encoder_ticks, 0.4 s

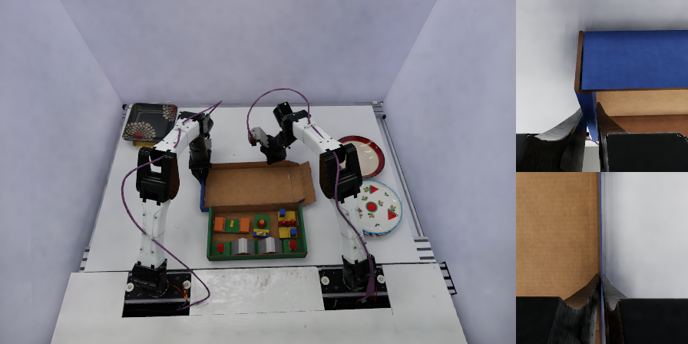R joints 21 137 116 -58 -36 -65, 433 -58 42, -6 60 -79, 100 2 -7, 3. L joints -16 137 116 -81 4 -16, 360 187 31, -22 -2 -98, 3 -100 1, 8. Camera -158 4 953, 51 -2 -86, -3 -100 1
2290,3603,3373,1383,1636,1311,3,1871,3605,3363,1127,2093,1867,8

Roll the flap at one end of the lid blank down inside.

2290,3596,3447,1297,1638,1314,24,1862,3614,3380,1112,2074,1851,0
